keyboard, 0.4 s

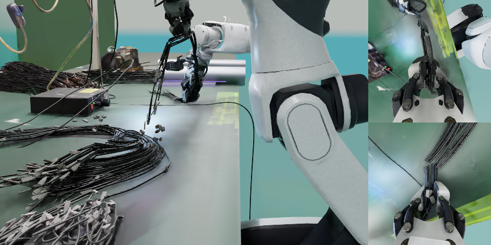R 12 275 1710, -29 94 17, 71 9 70, 17. L -1 30 1464, 23 91 33, 86 -4 -51, 7. Camera 292, 0 21 98, 100 0 0

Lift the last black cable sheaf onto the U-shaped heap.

R> a21 r33 w1 q7 j3 x17 L> a6 r4 s5 q3 j3 x7
